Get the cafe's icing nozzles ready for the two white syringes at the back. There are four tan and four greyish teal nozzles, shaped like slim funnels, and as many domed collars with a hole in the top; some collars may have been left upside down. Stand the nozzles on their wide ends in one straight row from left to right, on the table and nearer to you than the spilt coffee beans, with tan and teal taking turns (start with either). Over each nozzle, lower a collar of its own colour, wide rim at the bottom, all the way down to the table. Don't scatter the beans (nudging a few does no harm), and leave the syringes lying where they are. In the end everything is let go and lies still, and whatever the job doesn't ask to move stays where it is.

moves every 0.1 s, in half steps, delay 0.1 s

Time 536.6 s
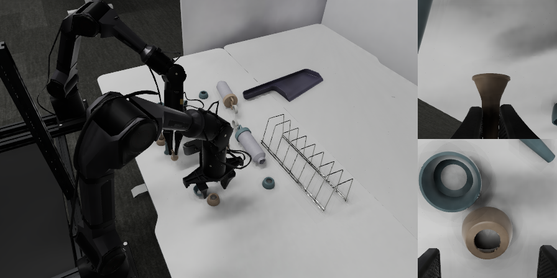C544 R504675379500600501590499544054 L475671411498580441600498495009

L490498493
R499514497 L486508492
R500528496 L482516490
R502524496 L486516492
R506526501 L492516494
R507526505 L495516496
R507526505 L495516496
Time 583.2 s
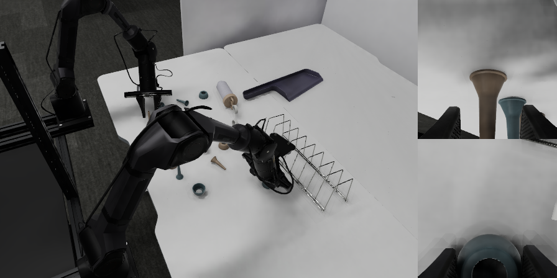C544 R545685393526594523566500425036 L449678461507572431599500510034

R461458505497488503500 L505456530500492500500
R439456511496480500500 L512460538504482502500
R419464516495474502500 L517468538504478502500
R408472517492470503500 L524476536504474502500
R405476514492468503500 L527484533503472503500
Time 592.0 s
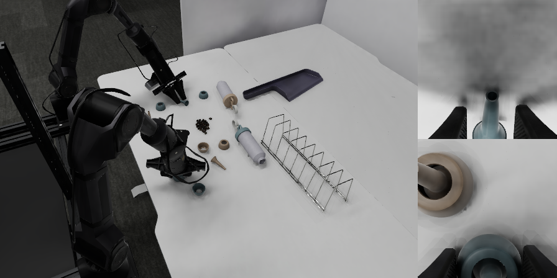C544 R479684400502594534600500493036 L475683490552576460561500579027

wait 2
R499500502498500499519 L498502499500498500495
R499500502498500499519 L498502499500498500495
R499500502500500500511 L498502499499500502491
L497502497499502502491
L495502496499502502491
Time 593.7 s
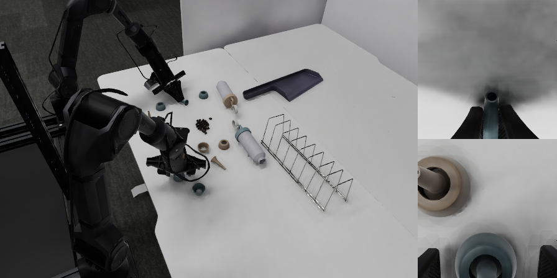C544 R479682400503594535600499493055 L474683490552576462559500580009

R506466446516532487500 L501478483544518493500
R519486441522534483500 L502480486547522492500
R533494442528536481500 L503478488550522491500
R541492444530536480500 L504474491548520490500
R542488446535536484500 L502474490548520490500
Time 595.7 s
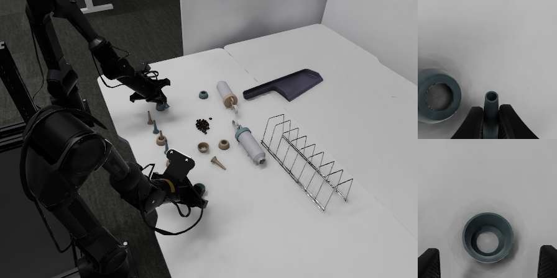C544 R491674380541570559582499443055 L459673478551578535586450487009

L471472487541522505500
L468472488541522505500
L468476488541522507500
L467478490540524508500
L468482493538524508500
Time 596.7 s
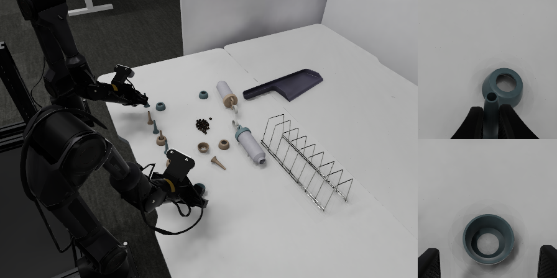C544 R491674380541570559583499444055 L443670475555560558578488439009

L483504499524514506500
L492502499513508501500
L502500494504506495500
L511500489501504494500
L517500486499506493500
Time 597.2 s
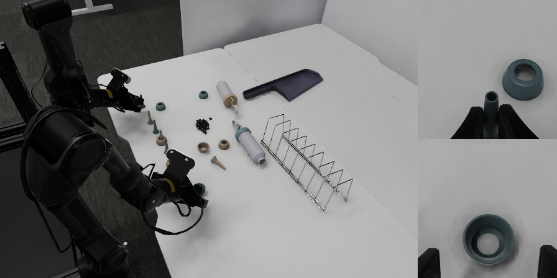C544 R491674380541570559583499444055 L440672476556555562573502432009

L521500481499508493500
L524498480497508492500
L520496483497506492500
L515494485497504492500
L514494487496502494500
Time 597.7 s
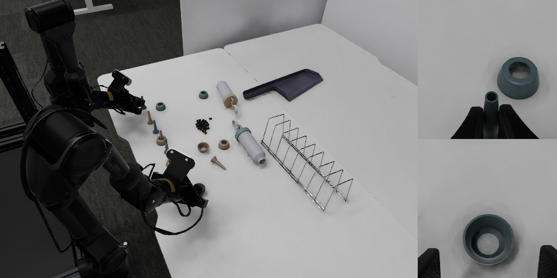C544 R491674380541570559583499444055 L441673475557554562572503430009

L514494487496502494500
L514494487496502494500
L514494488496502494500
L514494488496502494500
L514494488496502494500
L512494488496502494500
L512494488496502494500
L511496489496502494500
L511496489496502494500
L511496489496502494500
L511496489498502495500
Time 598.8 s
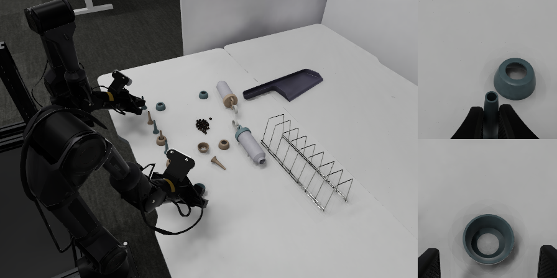C544 R491674380541570559583499444055 L441673475558554561572502430009

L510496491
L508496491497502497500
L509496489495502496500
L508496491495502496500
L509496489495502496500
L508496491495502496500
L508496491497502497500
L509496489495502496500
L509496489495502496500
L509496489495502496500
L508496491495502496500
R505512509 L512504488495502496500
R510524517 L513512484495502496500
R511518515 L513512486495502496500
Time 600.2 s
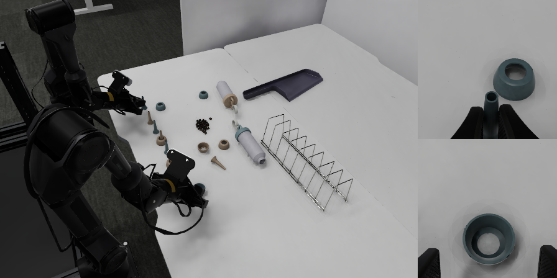C544 R491675381541570559583499444055 L442673475558553562572502430009

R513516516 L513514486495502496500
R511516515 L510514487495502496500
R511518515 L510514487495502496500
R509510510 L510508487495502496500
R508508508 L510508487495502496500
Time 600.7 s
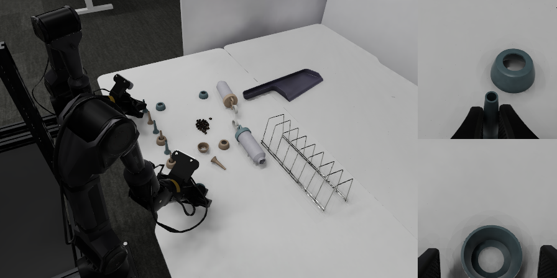C544 R493679384540570559583499444055 L442676474558553562572502430009

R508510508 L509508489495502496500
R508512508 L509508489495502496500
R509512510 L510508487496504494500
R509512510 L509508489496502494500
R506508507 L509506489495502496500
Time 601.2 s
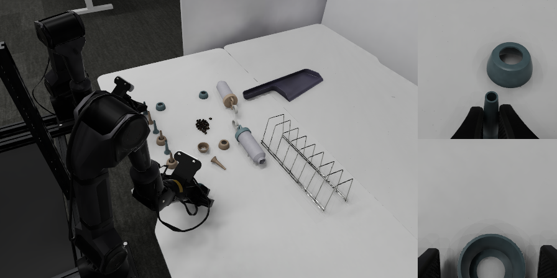C544 R494682386540570559583499444055 L442678474559553561572501430009

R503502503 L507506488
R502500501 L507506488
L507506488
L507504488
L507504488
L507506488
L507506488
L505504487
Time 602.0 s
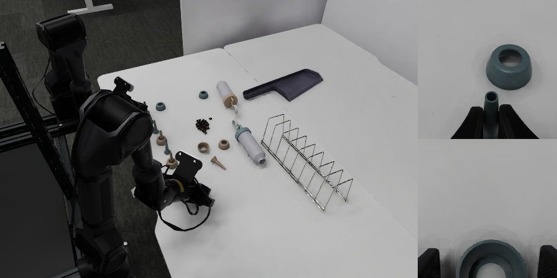C544 R495682387541570559583499444055 L443678474559552561572501430009

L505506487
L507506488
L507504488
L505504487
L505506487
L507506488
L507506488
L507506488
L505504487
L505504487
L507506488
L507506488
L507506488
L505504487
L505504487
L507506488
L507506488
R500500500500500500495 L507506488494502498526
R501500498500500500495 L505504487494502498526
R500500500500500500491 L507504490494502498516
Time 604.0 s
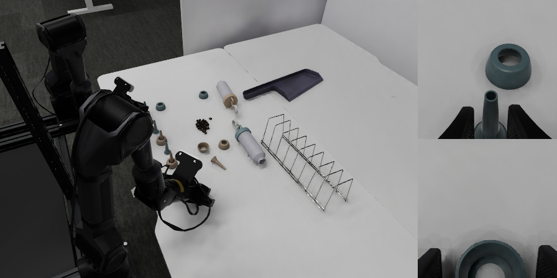C544 R495682387541570559583499444052 L443678474559552561571501430026

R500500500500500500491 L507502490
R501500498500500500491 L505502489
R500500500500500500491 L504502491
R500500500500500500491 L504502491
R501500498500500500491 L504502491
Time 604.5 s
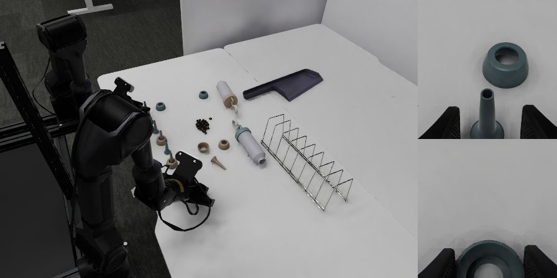C544 R495682387541570559583499444037 L443678474560552561571501429034

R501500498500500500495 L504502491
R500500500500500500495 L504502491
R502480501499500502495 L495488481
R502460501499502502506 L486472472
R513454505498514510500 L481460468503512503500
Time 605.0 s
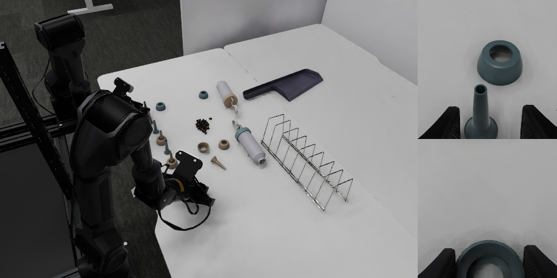C544 R495681387541570559583499444037 L443678472561553559570499429034

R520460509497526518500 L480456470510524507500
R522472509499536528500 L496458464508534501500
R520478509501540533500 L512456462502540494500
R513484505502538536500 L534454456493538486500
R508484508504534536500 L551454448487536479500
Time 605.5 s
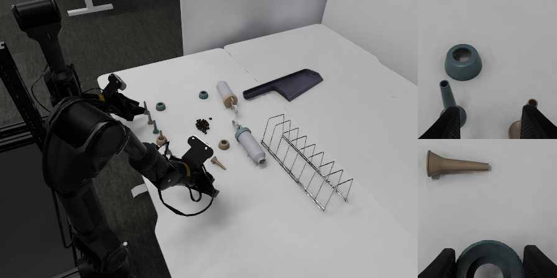C544 R500674390542575551570508429037 L442670463571552547555499417034

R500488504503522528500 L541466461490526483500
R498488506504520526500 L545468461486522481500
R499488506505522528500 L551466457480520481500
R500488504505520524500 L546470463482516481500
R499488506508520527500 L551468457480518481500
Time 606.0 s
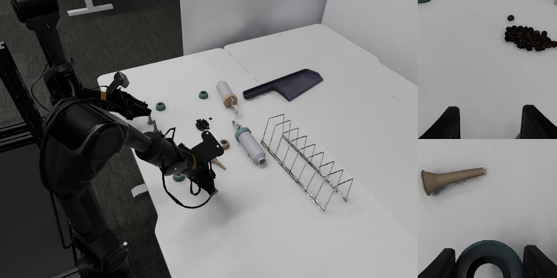C544 R500672392535581546554523419037 L451665454584548527538485409034

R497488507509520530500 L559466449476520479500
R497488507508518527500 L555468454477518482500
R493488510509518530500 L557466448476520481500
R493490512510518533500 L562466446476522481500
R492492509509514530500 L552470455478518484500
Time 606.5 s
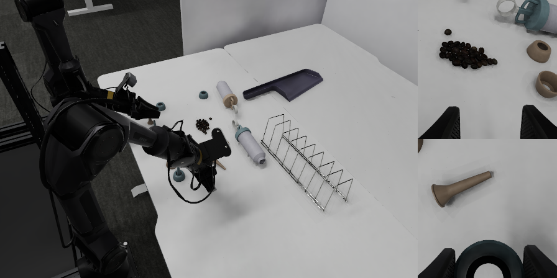C544 R500670394528584547540534415037 L460661446590543511526470408034

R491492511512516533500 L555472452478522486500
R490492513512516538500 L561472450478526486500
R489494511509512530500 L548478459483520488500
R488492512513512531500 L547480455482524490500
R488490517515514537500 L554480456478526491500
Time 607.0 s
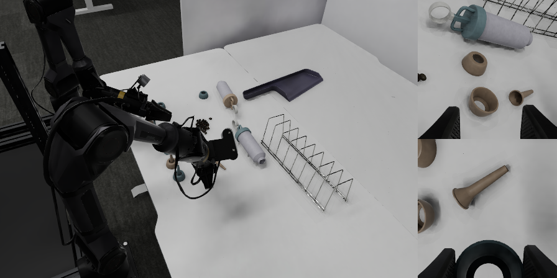C544 R500668398516584552520548415037 L471657435593535489508453412034

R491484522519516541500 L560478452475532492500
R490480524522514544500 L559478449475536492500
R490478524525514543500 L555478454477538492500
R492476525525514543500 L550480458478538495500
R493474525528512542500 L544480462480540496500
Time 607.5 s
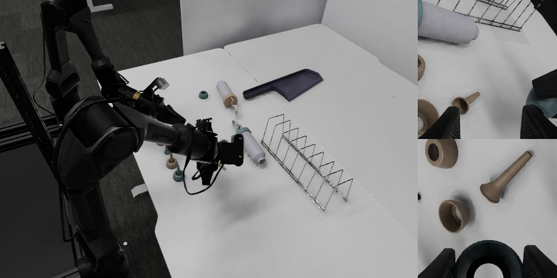C544 R500665402503579561495562421037 L483655427589529464488439422034

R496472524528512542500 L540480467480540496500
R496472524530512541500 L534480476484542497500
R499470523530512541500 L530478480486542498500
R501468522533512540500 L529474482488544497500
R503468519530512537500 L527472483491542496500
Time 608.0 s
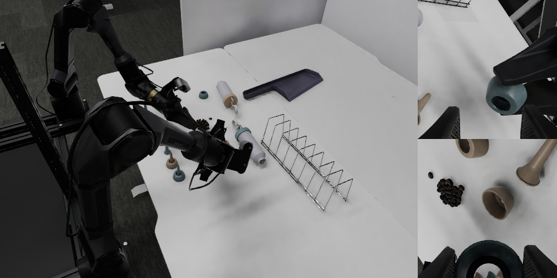C544 R501661406492567573471569434037 L490654421576524440471430435034

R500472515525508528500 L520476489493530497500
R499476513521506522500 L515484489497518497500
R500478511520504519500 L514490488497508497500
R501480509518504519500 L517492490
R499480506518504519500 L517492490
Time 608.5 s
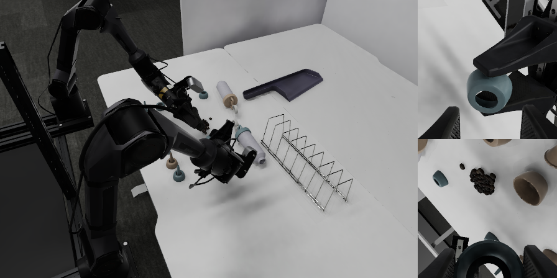C544 R503658409488554583451570448037 L495652419563521426460427445034

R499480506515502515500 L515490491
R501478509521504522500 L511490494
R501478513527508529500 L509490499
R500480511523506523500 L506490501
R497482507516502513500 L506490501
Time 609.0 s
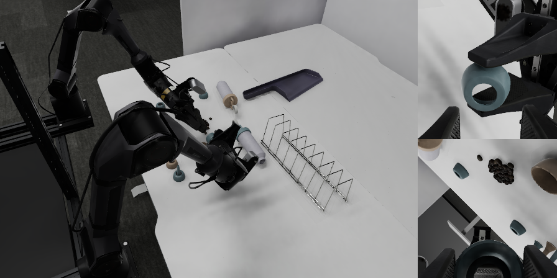C544 R504657411487544589440568458037 L496652417563521425459427446034

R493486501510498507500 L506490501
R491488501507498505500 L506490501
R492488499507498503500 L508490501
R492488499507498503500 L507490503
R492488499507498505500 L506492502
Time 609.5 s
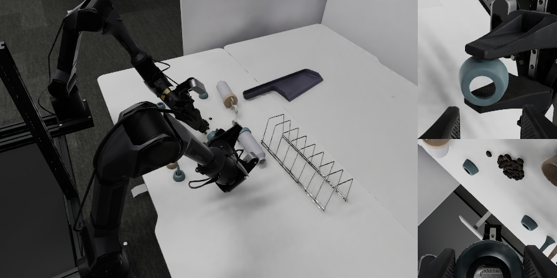C544 R504656411487541590437567461037 L496652417563520425459427446034

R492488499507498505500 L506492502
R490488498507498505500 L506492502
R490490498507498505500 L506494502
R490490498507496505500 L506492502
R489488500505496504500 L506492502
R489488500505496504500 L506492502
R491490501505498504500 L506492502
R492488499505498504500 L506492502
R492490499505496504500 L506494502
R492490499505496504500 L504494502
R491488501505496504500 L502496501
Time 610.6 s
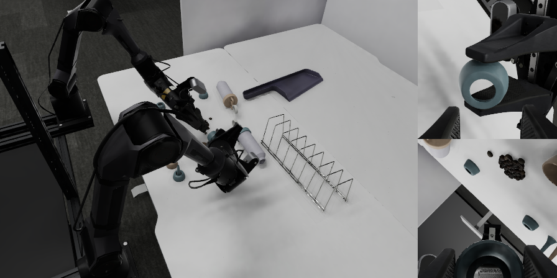C544 R505656411487540591437567461037 L496652417563520425459427446034

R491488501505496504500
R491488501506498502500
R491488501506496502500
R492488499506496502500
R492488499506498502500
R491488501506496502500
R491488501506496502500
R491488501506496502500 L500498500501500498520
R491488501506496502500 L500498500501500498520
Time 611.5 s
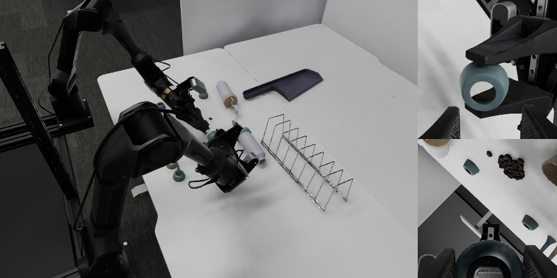C544 R504656411487540591437567461037 L497652417563520425459427446034

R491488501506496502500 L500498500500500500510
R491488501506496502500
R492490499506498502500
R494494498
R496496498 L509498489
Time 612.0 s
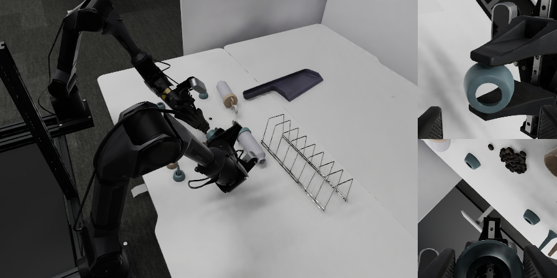C544 R504655411486539591437567461037 L497651417564520425458427445054

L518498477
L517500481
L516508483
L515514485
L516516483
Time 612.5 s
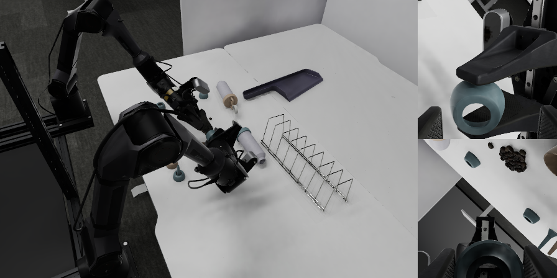C544 R503655411485538591437567461037 L499650414563519425457428446054

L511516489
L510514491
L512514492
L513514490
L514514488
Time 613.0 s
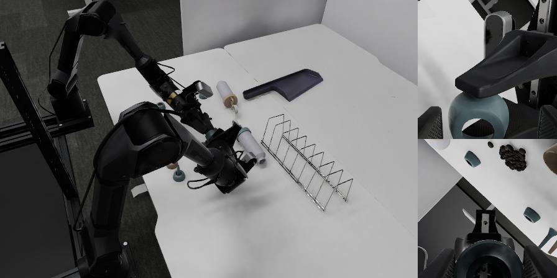C544 R503655411485538591436567462037 L502651411563519425457428445054

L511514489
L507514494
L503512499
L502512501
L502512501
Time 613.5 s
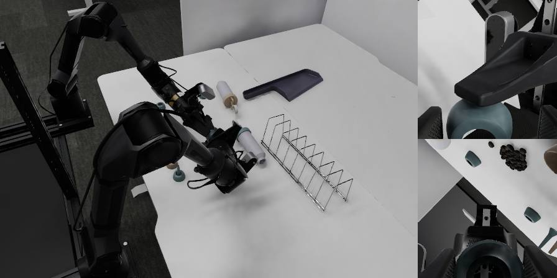C544 R503655411485538591436567462037 L503651409563519425457428445054

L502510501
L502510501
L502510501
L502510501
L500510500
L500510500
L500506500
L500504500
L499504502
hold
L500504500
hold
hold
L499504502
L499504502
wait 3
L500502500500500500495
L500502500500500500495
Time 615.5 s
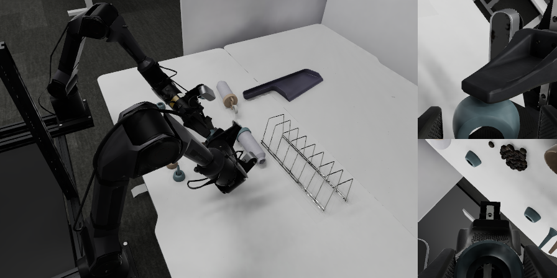C544 R503655411485538591436567462037 L503652409563520425458427445054

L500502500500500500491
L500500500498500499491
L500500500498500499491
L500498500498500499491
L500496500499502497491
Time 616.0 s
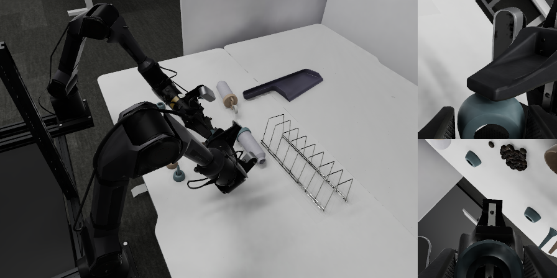C544 R503655411485538591436567462037 L503653409564520425459427445039

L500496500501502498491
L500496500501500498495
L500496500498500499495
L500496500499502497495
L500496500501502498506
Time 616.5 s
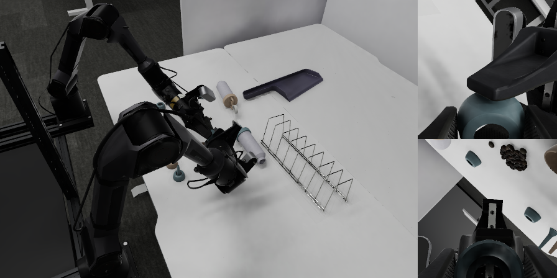C544 R503655411485538591436567462037 L503653409564520425459427445037

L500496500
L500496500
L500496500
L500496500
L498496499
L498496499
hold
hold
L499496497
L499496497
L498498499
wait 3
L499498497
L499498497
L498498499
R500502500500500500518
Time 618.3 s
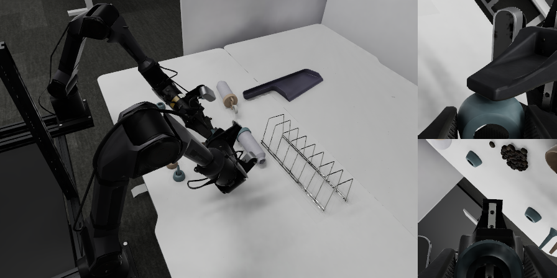C544 R503655411486538591436567462037 L504653409563520425459427446037

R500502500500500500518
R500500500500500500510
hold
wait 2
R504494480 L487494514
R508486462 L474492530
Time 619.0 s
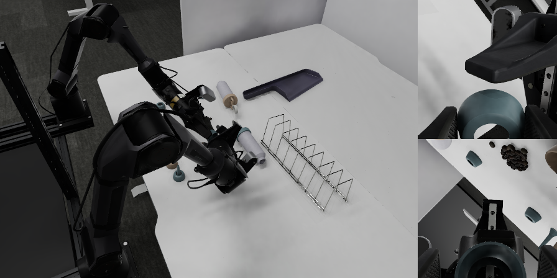C544 R503655411486538591437567462054 L503653409563520425458427446037

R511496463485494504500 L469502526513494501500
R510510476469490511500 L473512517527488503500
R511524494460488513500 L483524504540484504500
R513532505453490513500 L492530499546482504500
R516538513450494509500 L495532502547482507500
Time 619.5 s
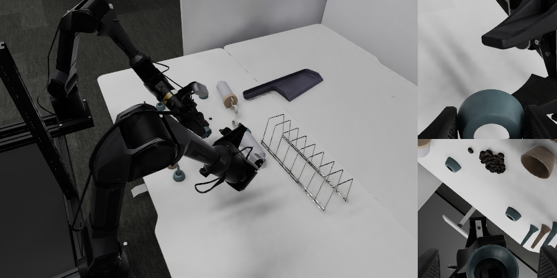C544 R505654406478549585436558450054 L499654412566530431461436434037

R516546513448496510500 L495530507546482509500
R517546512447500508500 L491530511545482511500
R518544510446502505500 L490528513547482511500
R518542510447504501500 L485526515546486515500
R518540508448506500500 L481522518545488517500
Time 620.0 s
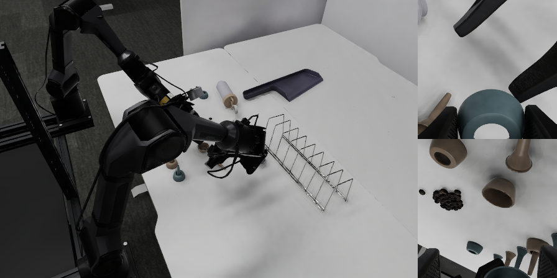C544 R507660409471573562436534431054 L497659413570553451470460413037

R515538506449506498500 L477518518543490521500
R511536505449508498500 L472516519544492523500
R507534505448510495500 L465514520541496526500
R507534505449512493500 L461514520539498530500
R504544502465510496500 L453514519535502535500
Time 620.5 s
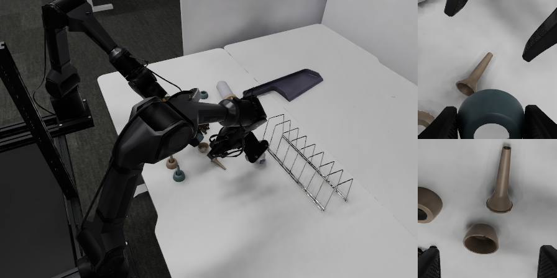C544 R509666411474590534435510425054 L493663416563573474477485404037

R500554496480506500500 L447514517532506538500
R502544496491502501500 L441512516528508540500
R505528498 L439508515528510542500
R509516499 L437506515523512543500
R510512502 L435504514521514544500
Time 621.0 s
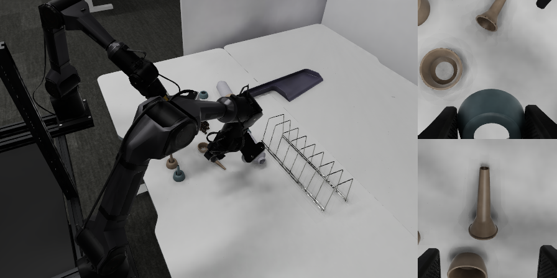C544 R507672410473593523433499426054 L484664420542590489473501404037

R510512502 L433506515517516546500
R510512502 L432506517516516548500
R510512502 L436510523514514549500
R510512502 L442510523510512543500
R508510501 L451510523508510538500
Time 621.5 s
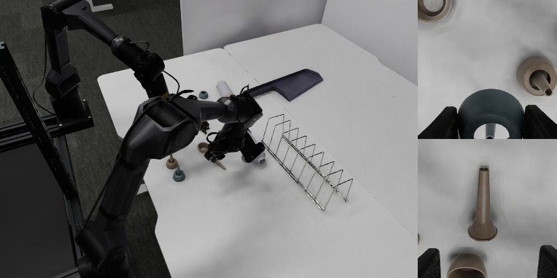C544 R507673410473594523433499426054 L473663422514599497461503408037

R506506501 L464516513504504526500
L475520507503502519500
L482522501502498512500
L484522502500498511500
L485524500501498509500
